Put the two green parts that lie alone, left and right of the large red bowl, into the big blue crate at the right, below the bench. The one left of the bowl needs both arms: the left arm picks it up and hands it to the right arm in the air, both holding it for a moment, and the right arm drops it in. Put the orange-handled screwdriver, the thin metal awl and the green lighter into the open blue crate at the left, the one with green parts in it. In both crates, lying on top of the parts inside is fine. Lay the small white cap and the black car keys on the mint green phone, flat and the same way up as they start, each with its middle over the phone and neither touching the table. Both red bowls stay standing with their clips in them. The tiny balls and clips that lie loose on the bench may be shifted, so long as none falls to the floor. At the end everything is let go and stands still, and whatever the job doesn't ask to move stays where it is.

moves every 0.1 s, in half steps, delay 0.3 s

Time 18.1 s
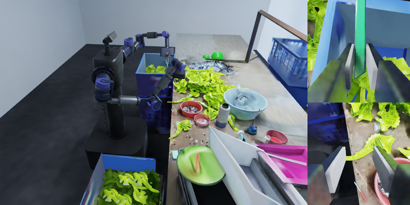C534 R554719661516584552596500472034e496717584 L538735796501588452400500497013e456677858

hold
hold
hold
hold
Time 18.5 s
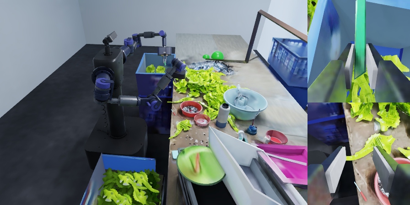C534 R554719661516584552596500472034e496717584 L533735800503587450400500494013e447677859

L504512502499498501490e500500500
L512544508497492500490e497498500
L519582515497486500490e490496501
L516614526497480503490e490494501
L508634539499478501490e487494501
L495640548501476501490e484496501
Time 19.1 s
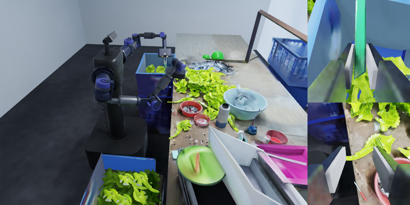C534 R554719661516584552596500472034e496717584 L535741801505586449401500489013e447676859

L483628552504478502490e486496502
L480604546504482499490e487498501
L483564529503488500490e493500501
L492522512e499500501
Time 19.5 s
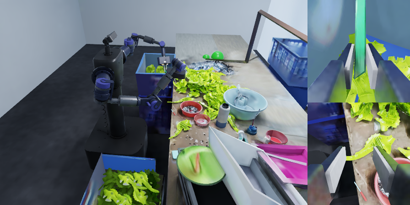C534 R554719661516584552596500472034e496717584 L537769809513586450404499473014e444675860

L499504501
L500500500
hold
hold
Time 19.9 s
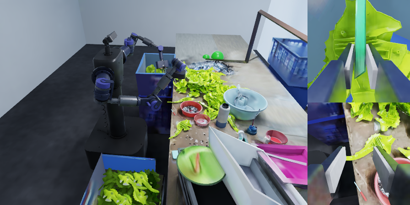C534 R554719661516584552596500472034e496717584 L534781815517587453406500466014e443675860

L500498500500502500528
L500496500500502500528
L500488500500500500515
L500480500
L500456500
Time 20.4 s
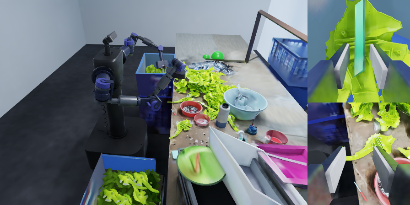C534 R554719661516584552596500472034e496717584 L534781815517587453406500467033e442675860

L500436500
L501412501
L500394500
L500388500
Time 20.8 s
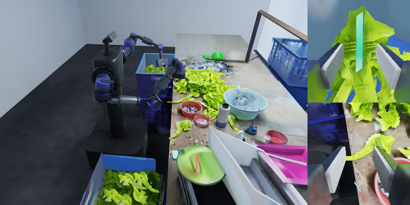C534 R554719661516584552596500472034e496717584 L534773815517587453406500466041e440675860

L499388501
L507408463500516500500
L513426425500534500500
L509460451500522500500
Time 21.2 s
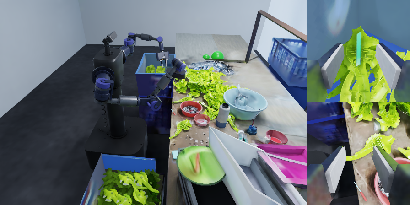C534 R554719661516584552596500472034e496717584 L534751814516587453406500467041e436674860

L503492489
hold
hold
hold
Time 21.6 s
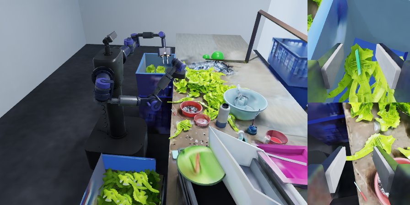C534 R554719661516584552596500472034e496717583 L536738805510587451402500480041e443676860

R522510485503500500500e503504486
R583538442508506500500e512514451
R653576380513514499500e520522407
R700610309516522496500e520526372
R719636239516532494500e511528348
R622584332509522497500e503516407
